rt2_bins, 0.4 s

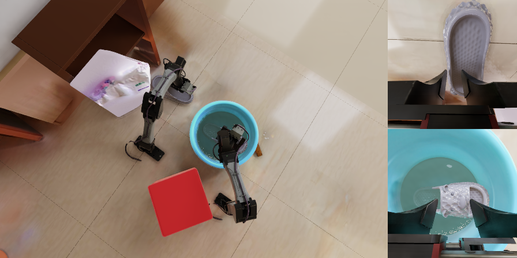R 328 -66 145, 73 0 -68, 4 -100 4, 87. L 431 391 62, 5 -23 -97, -100 -4 -5, 38. Camera 67 30 1341, 15 9 -99, 58 -82 1

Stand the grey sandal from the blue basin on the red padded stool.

0 128 128 128 128 128 127 116 129 128 122 128 128 128 255
